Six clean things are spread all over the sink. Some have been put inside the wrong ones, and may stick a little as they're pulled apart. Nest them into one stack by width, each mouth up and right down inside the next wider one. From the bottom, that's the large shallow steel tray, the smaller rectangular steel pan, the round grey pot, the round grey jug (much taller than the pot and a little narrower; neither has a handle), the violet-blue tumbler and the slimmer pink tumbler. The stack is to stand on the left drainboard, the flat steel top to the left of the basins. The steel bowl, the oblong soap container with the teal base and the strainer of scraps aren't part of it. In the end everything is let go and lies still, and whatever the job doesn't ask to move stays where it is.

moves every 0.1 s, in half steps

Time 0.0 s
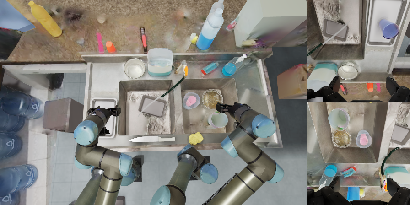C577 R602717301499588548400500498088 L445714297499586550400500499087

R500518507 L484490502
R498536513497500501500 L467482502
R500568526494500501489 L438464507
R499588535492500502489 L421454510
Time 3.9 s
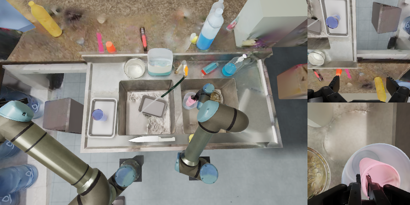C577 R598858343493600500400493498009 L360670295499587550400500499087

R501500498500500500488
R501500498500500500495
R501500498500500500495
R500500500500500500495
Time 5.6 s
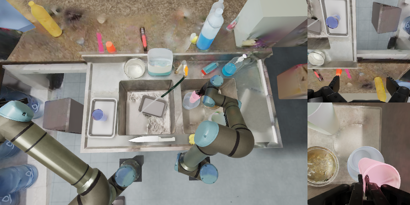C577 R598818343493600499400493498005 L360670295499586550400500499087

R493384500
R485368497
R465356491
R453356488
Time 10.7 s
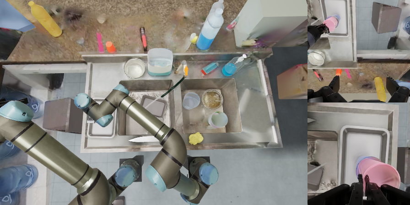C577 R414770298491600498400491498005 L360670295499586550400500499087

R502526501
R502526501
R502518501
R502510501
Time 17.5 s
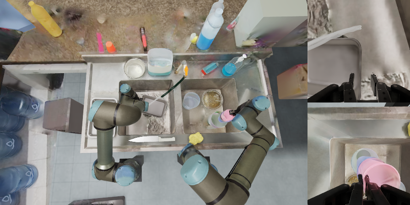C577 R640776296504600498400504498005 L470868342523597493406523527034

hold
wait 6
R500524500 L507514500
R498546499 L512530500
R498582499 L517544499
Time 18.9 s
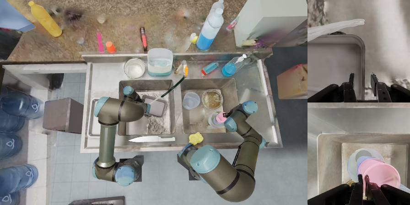C577 R640803295504600498400504498005 L474879342523597493407524527034

R500618500 L508538498
R500618500 L508536498
R500620500 L510534499
R500610500 L506520499500500500466
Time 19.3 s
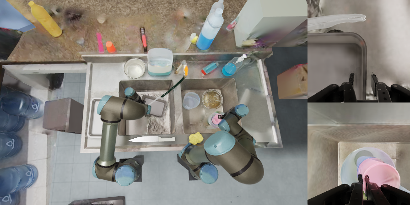C577 R640824296504600498400504498005 L476886341523597493407524527034

R500602500 L503510499500500500466
R500576500 L500500500500500500466
R500560500 L500500500500500500482
R500544500 L500500500500500500495
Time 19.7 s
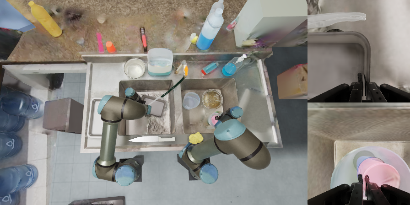C577 R640838295504600498400504498005 L476886341523597493407524527005

R500542500 L500500500500500500495
R501534498 L500500500500500500495
R501530498
R500518500
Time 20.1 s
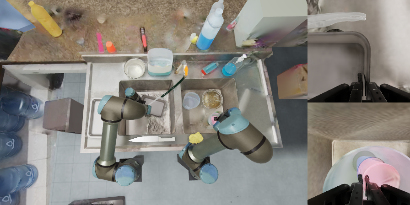C577 R640845295504600498400504498005 L476886341523597493407524527005

R500508500
R500500500501500498514
R502498501501500498510
R502498501501500498510
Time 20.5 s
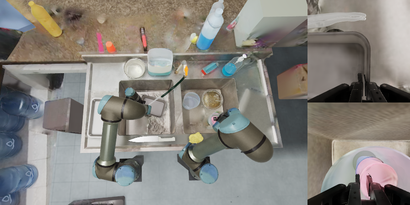C577 R640845295505600499400504498015 L476886341523597493407524527005

hold
hold
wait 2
R499484502 L500478500
R497468501 L500456500
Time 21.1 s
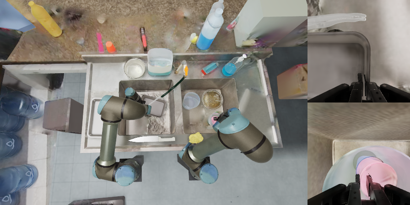C577 R640844295505600499400505498015 L476885341523597493407524527005

R497452501 L494414491500512500495
R498446499 L488392485500522500495
R500424500 L484362477500538500495
R500406500 L480352475500546500495
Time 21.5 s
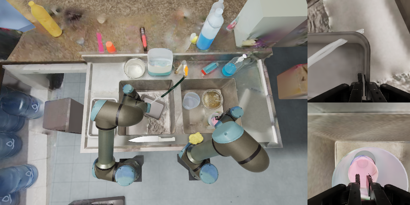C577 R639832295505600499400505498015 L474864338521597489412524541005

R483404529499502502505 L478340476500554500495
R463414557501506503505 L477342477501556498495
R436452597500512507511 L474342481501556498495
R422480614501516510507 L472342484501558498495
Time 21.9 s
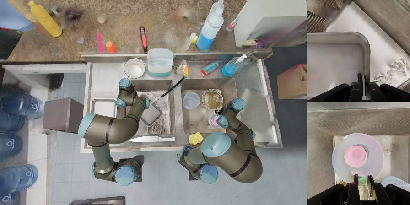C577 R632819307502600499400502503023 L470836333516597482433524570005

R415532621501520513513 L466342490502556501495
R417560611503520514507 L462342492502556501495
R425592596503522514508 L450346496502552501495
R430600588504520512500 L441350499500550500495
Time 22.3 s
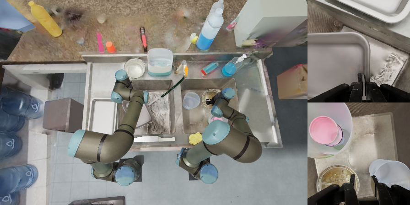C577 R617830327494600501401494516033 L462807331509597478461524589005

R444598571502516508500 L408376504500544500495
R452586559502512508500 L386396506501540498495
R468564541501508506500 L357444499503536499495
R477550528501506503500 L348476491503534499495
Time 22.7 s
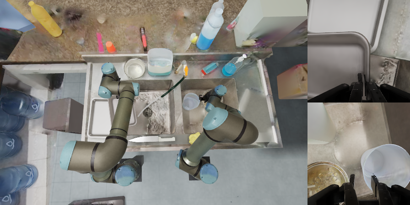C577 R609844337490599502403489523034 L441792332503597477485524596005

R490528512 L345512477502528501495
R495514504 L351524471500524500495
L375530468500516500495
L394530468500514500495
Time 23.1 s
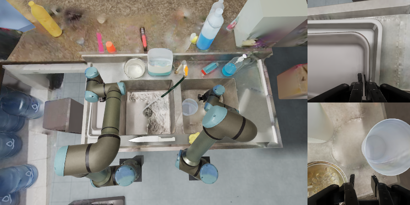C577 R608847338490599502404489524034 L415795327500597477499523597005

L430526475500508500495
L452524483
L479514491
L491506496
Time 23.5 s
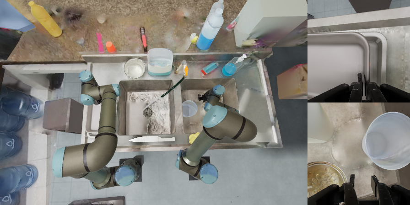C577 R608847338490599502404489524034 L407799324499597477502523597005

hold
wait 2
R494502484 L500516500497502501495
R488504468 L502532501493502500495
R478506442 L503550502
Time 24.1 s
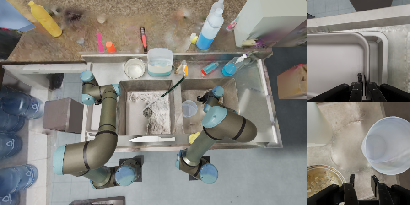C577 R607848334490599502404489524034 L407803324499597474502526597005

R474506430 L503556502
R474512427 L502548501
R476516434 L501538498
R483524457 L501524498
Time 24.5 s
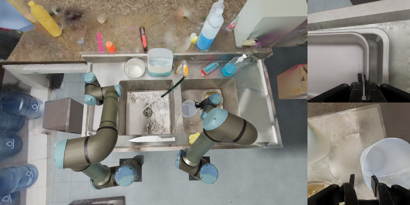C577 R602851322490599502404489524034 L407811324499597474503526596005

R487528472 L501522498
R492536490 L500514500
R493540493 L500508500
R494542498 L500502500500500500514
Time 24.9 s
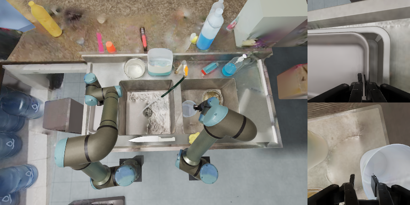C577 R600857319490599502404489524034 L407813324499596474503526596005

R494542501 L500500500500500500512
R495540504 L500500500500500500512
R496538502 L501500498
R497522501502500501466
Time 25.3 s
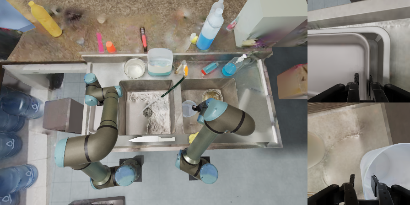C577 R600864320490599502404489524034 L407813324499596474503526596017

R497510501502500501466
R499500502500500500467
R500500500500500500483
R500500500500500500495
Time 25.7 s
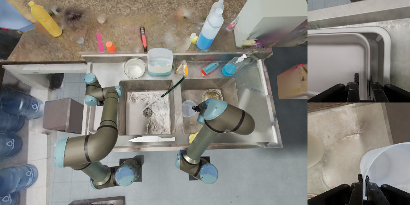C577 R599865320489599503404489524005 L407813324499596474503526596017

R500500500500500500495
R500500500500500500495
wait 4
R500478500 L500480507
R500456500 L500462512
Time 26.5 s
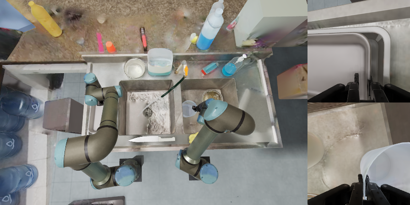C577 R599863320489599503404489524005 L407811324499596474503526596017

R506416502 L501434520
R511392502500498500495 L500422522
R523364505 L487402508504490498510
R533354505 L474394492503480495510
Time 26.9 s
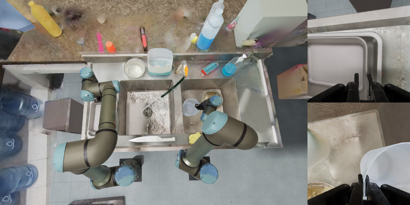C577 R602843320489599502403489523005 L406796327500597474500526597022

R547348509500498500495 L455376473505466492521
R551350510 L449368469507460490512
R546348511500496500495 L443362463512450489524
R541346508 L443364463512446489513
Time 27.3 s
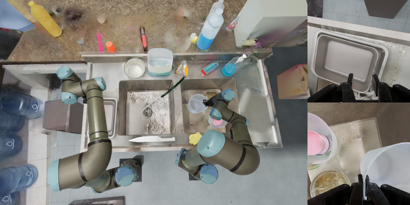C577 R610815321489599502403488521005 L397772321513597481475521594044

R514346504501496498495 L444364461514440490525
R494346501 L443364463514438490513
R446362495501494498495 L443364463518436490524
R415376492 L442364462520434492513
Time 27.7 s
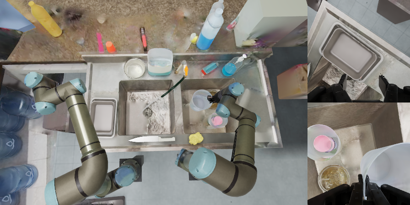C577 R606789321489599502402489519005 L387748314523597499441515579069

R378404485500494500495 L442364462520432494524
R370418484 L442362462519432496513
R356440482500494500495 L440362463520434499512
R353448483 L442362462519436500500
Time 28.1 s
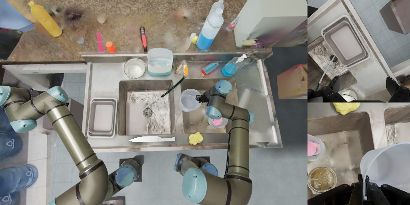C577 R581775318489599501402489516005 L376722307521595521413508549087

R350458480500494500495 L442364462518440502500
R348462479 L442364462518442502500
R348470479500494500495 L442368462517448504500
R347472478500494500495 L442370462514452504500
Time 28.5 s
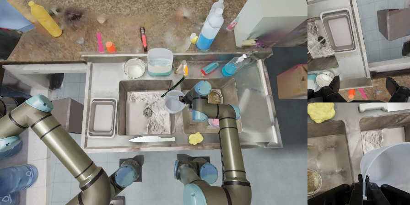C577 R553769314489599501401489513005 L366698300509592537401503515087

R347478478500494500495 L450390467511464505500
R346480480500494500495 L458406470507472504500
R346486480 L470438480503484502500
R347486481500494500495 L477454485502490501500
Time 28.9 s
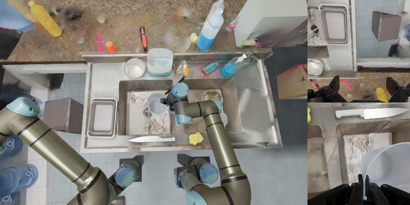C577 R525765310489599500401489509005 L359682295500591542400500499087

R346490480500494500495 L488482492
R346490480500494500495 L495492497
R346492480500494500495
R346494480
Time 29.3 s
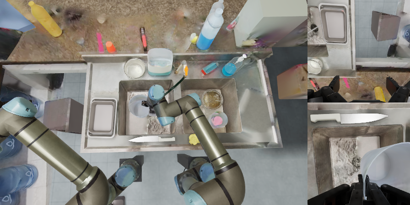C577 R496764307489599500401489505005 L358680295499591542400500498087

R346496480501494498495
R344500479
R344502479500494500495
R346504480
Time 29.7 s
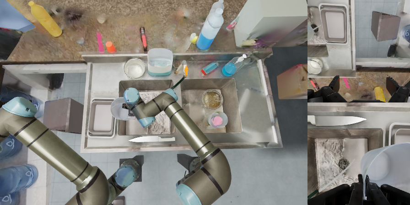C577 R468764303489599500401489502005 L358680295499591542400500498087

R346506480500494500495
R344508479
R353514480500496500495
R361516483500496500495
